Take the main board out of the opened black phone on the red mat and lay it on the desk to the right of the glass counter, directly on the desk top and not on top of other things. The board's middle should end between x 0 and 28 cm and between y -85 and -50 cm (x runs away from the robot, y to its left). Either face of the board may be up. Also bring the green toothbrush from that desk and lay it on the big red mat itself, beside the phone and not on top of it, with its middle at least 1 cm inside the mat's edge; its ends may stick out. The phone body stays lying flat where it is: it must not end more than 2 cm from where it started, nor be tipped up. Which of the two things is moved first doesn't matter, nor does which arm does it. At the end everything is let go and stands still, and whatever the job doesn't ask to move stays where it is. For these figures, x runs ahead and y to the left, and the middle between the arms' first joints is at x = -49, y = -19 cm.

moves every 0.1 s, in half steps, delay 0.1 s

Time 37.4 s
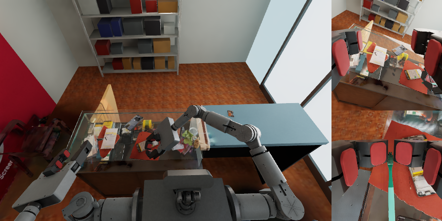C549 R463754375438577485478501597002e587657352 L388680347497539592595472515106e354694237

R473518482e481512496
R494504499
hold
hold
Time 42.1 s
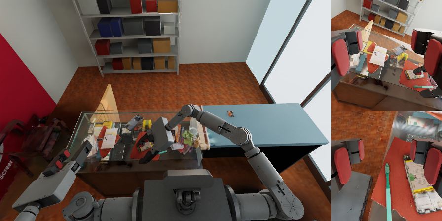C549 R456746373437576485476500597106e581659351 L388680347497539592595472515106e354694237

hold
hold
hold
hold
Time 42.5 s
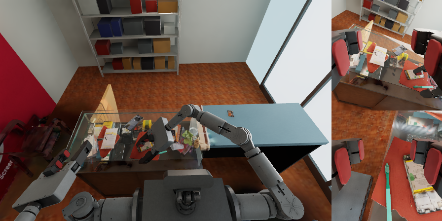C549 R456746373437576485476500597106e581659351 L388680347497539592595472515106e354694237

hold
hold
hold
hold
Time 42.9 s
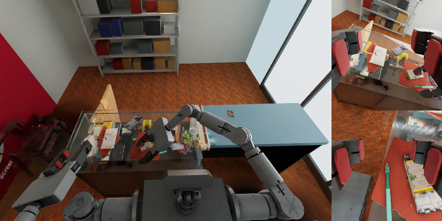C549 R456746373437576485476500597106e581659351 L388680347497539592595472515106e354694237

done
